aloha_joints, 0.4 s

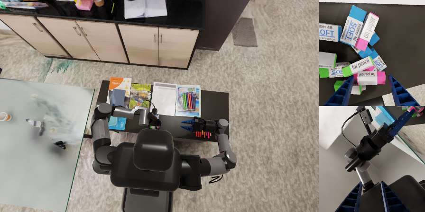R joints -12 -61 23 -69 -153 93 -73, 264 -208 218, 0 100 0, -71 0 -71, 31. L joints -73 38 -88 -105 68 52 3, 271 -16 36, -1 -29 -96, 0 -96 29, 55. Camera 63 -47 1266, 30 2 -95, 10 -100 1
[-1.273, 0.671, -1.541, -1.838, 1.180, 0.915, 0.052, 0.54, -0.213, -1.063, 0.397, -1.202, -2.670, 1.629, -1.269, 0.31]

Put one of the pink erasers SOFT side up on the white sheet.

[-1.277, 0.666, -1.541, -1.837, 1.181, 0.923, 0.048, 0.33, -0.234, -1.072, 0.411, -1.323, -2.685, 1.509, -1.129, 0.30]
